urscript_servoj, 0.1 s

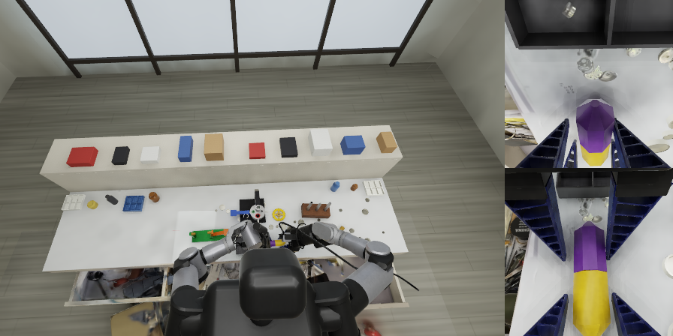R joints -43 -63 71 -90 62 -37 2, 295 -136 18, -3 70 -72, 100 4 0, 43. L joints -44 19 -56 -90 47 71 -68, 290 -85 17, 1 -34 -94, 100 3 0, 44. Camera 31 19 1317, 49 -2 -87, -5 -100 0
servoj([-0.7566, -1.1032, 1.2424, -1.5747, 1.0818, -0.6535, 0.0296]) # right
rq_move(148) # right
servoj([-0.7755, 0.3237, -0.9756, -1.5717, 0.8162, 1.2384, -1.1818]) # left
rq_move(146) # left

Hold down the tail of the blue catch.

servoj([-0.7594, -1.1051, 1.2455, -1.5827, 1.0902, -0.6487, 0.0366]) # right
rq_move(140) # right
servoj([-0.7768, 0.3247, -0.9703, -1.5689, 0.8165, 1.2439, -1.1737]) # left
rq_move(143) # left
